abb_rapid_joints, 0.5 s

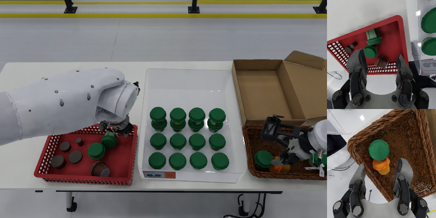R joints -4 -25 -8 -87 -18 -34 48, 456 -319 105, 16 30 -94, 87 -49 0, 68. L joints -16 -67 32 -76 -16 28 -60, 520 179 141, 20 14 -97, -36 -91 -21, 65. Camera 153 18 773, 57 2 -82, 1 -100 -2
T_ROB_R: MoveAbsJ [-4.1,-25.3,-8.4,-87.3,-18.1,-33.8,48.1], vmax, fine, tool0;
T_ROB_R: g_MoveTo 67.7;
T_ROB_L: MoveAbsJ [-16.1,-67.2,31.7,-76.2,-16.4,27.5,-59.6], vmax, fine, tool0;
T_ROB_L: g_MoveTo 64.7;

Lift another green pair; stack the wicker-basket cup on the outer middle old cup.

T_ROB_R: MoveAbsJ [-4.4,-25.8,-8.5,-86.4,-18.4,-33.8,47.6], vmax, fine, tool0;
T_ROB_R: g_MoveTo 66.1;
T_ROB_L: MoveAbsJ [-12.4,-79.2,35.6,-62.6,-17.5,39.9,-67.4], vmax, fine, tool0;
T_ROB_L: g_MoveTo 65.6;
